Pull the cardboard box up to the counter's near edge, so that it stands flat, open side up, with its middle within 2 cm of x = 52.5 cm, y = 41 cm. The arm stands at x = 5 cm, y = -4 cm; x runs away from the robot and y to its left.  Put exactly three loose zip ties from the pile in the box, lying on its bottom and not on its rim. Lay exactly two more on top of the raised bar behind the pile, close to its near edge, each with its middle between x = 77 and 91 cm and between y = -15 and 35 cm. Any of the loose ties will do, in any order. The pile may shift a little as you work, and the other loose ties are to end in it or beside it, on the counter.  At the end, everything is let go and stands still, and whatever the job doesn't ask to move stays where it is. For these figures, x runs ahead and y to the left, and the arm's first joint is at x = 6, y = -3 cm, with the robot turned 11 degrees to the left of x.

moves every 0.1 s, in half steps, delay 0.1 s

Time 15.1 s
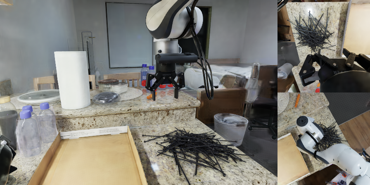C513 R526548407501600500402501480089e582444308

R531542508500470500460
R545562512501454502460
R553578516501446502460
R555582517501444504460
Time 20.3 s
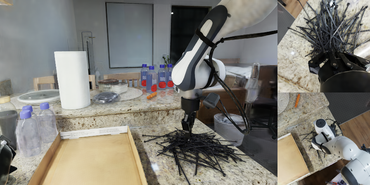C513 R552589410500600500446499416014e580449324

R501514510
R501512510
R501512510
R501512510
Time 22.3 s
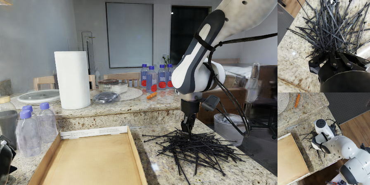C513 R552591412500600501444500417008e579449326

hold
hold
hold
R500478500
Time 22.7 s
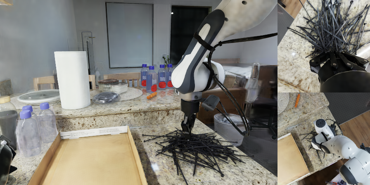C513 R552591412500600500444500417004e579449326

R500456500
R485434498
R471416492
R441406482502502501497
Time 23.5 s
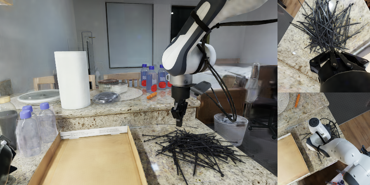C513 R540575410500600499442500418004e580447318

R462462484
R491482492
R503494495
R505496496
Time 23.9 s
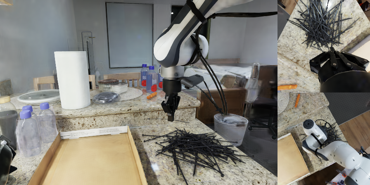C513 R532569408500600500441500419004e580446315

R503496497
R503496497
R503496495
R501496496
R501498496
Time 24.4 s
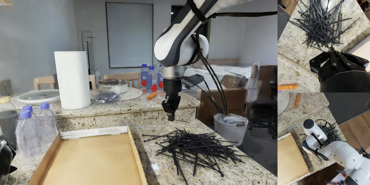C513 R533568408500600500441500419004e581446314

R501500496
R501502496
hold
hold
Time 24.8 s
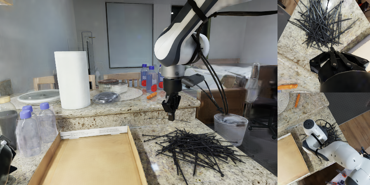C513 R533568408500600500441500419004e581445314

hold
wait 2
R470506496
R441510490503502503497
R419514486504506505497
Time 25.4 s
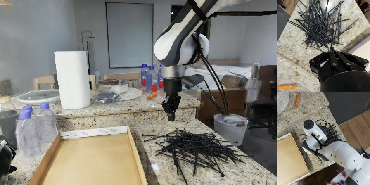C513 R532568407500600500441500419004e581445314

R402520487504508507497
R394526487504508507497
R393530489504510507497
R391530492504510507497
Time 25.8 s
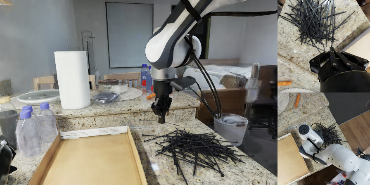C513 R520569403498600503440501420004e578446314

R388530495502510508497
R391528498502510506497
R389528499504510505497
R387530499504510505497
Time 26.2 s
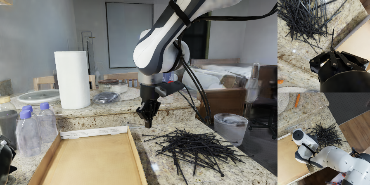C513 R507572400495600504437500423004e574447316

R389530499504508505497
R389532499504508505497
R389532499504510505497
R391532498504510505497
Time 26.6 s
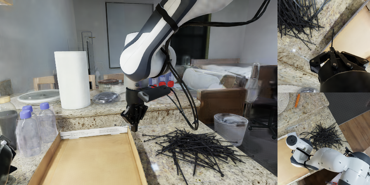C513 R493574397493600507434500425004e570450320

R396548499504508505497
R402562499503506503497
R413570502501506502497
R433560505
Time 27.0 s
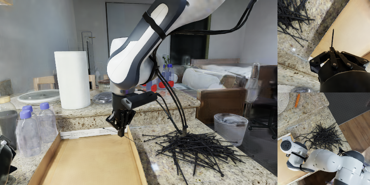C513 R480578395491599509432500427004e564453323

R453560509
R467558514
R475556514
R479554512
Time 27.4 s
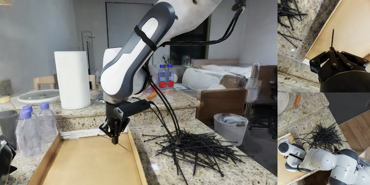C513 R475585394491599508431500427004e559457327

R480548510
R482542509
R482538511
R482536511
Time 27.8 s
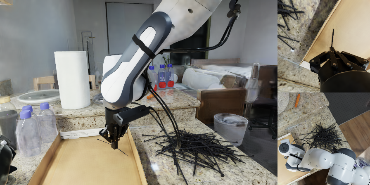C513 R475590394491599508431499427004e557459329

R482536511
R484534511
R484530511
R487524512
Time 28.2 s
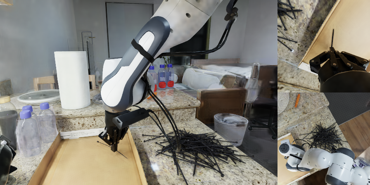C513 R474593394490599508431499427004e556460331

R487520512
R487518512
R487516512
R486518510
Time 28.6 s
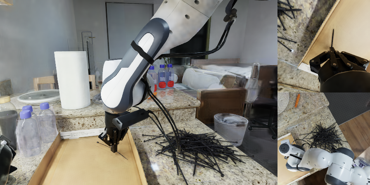C513 R474594394490599508431499427004e556460331

R488516510
R492514507
R495508506
hold
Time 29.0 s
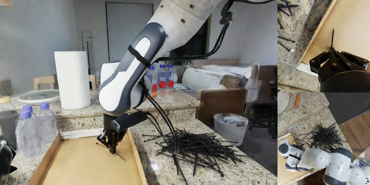C513 R472596395491599509431500428004e554462332

hold
R503498497
R503498497
R503498497
R503498497
R503498497
R503498497
R503498497
R503498497
R503498497
R503498497
R503498497
R503498497
R503498497
R503498497
R503498497500500500514
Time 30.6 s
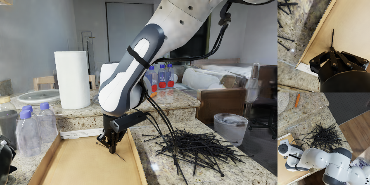C513 R472596396491599509431500428004e553462332

R503498497500500500510
R508450498500500500509
R510402499
R543380506500498500500
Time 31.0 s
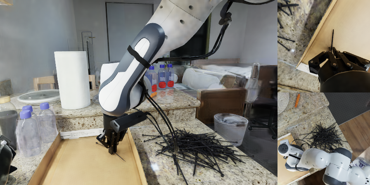C513 R472594396491599509431500428013e554461331

R577376513500494500500
R600414515496490501500
R610456512494486502500
R607486509494482502500
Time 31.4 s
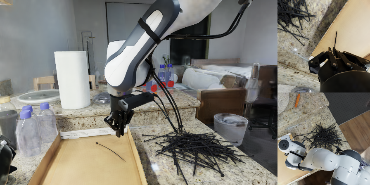C513 R482578399493599510431503427013e563454325

R573502502494484502500
R568504503495484504500
R567500508495484504500
R577498515497482503500
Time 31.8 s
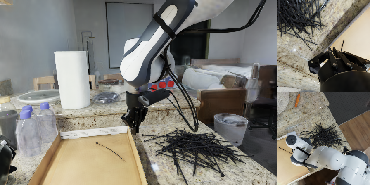C513 R496578400495600507436502423013e569451322

R563494515497486505500
R567494516497484505500
R569492515497484505500
R580494518497482503500
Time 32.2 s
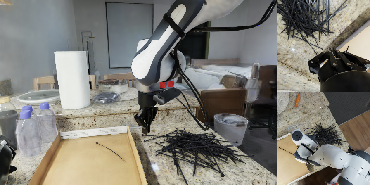C513 R508579403496600505441502419013e572449321

R563494515499486504500
R567494516499484504500
R569494515499484504500
R578494519497482503500
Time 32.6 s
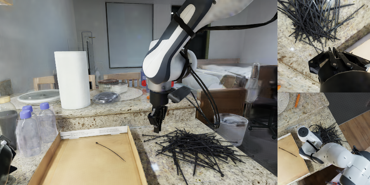C513 R519579405497600504447502415013e575448320

R563492517499486504500
R566492519499486504500
R568492520499484502500
R579494521497482503500
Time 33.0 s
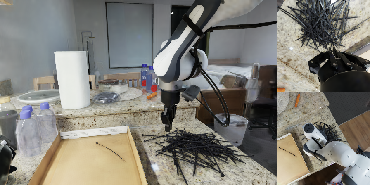C513 R531579407498600503452502412013e578447319

R562492520499484502500
R566492520499484504500
R568494520499484504500
R576494520499482502500
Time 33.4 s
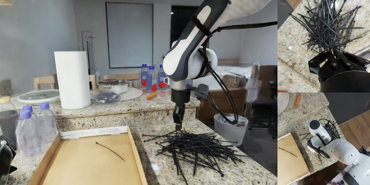C513 R542579410500600501458501409013e580447318

R564494519499486502500
R557492519499486502500
R547492518501488504500
R540492517501488504500
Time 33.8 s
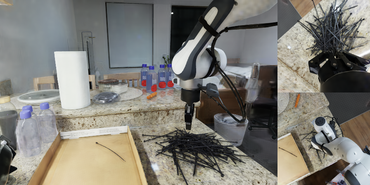C513 R553580412501600500463500407013e582446318

R536492517501488504500
R532492516501490504500
R525492514501490504500
R520492513501492504500
